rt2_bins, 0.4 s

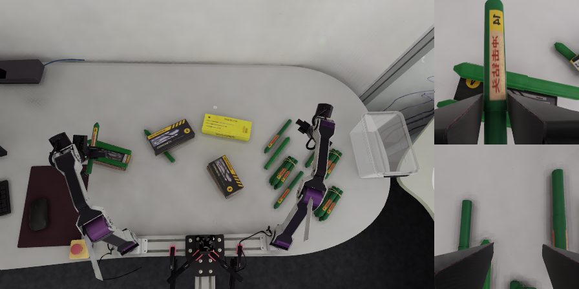R 442 -462 149, 24 -18 -95, -64 -77 -1, 48. L 377 455 166, 51 -4 -86, -5 -100 1, 21. Camera -7 14 1301, 33 -6 -94, -2 -100 5

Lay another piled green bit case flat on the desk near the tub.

0 120 152 129 141 123 136 116 123 88 128 108 129 126 255
